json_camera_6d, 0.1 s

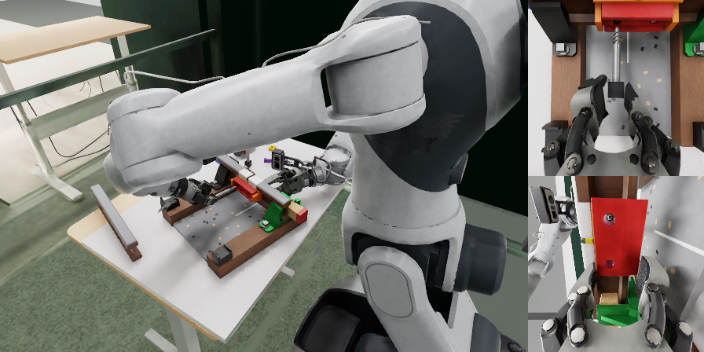R 5 41 976, -90 27 -33, 1 78 63, 53. L -147 59 920, 52 28 81, 67 45 -59, 21. Camera 698, 0 -80 -60
{"right": {"position": [0.005, 0.041, 0.976], "rotation": [-0.427, -0.569, 0.703, 0.006, 0.775, 0.632], "gripper": 0.053}, "left": {"position": [-0.147, 0.059, 0.920], "rotation": [0.526, -0.849, -0.042, 0.673, 0.447, -0.589], "gripper": 0.021}}

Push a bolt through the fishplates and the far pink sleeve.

{"right": {"position": [0.003, 0.041, 0.975], "rotation": [-0.427, -0.569, 0.703, 0.004, 0.776, 0.631], "gripper": 0.012}, "left": {"position": [-0.143, 0.059, 0.923], "rotation": [0.512, -0.858, -0.043, 0.685, 0.438, -0.583], "gripper": 0.000}}
